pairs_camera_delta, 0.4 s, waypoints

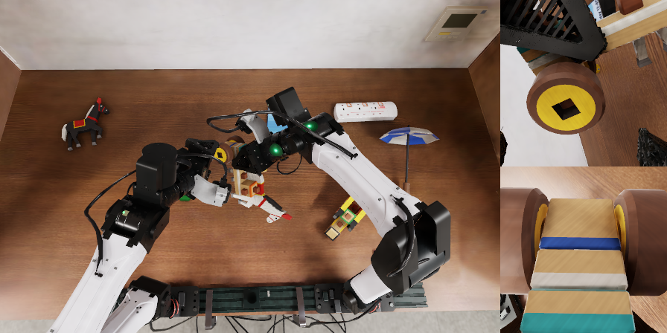R -24 -11 725, -72 28 64, 53 -38 76, 31. L -93 -19 686, 44 -43 79, -29 76 58, 83. Camera 860, 1 -39 -92

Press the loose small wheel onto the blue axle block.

R: position x=+0 y=+0 z=+0 grip=-31 | L: position x=-66 y=-53 z=-3 rotation rx=-13.6 ry=+2.7 rz=-23.6 grip=+1
